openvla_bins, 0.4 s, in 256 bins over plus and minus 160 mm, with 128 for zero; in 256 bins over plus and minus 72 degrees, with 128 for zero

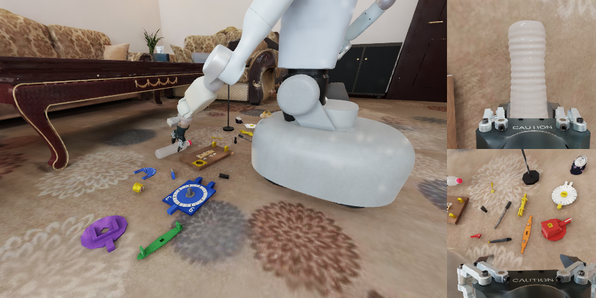R 531 -419 1221, -59 73 35, 41 -9 91, 101. L -285 -9 1105, -38 65 67, -64 -70 32, 56. Camera 474, 0 -91 -41

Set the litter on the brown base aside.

128 128 128 128 128 128 255 128 128 128 128 128 128 56
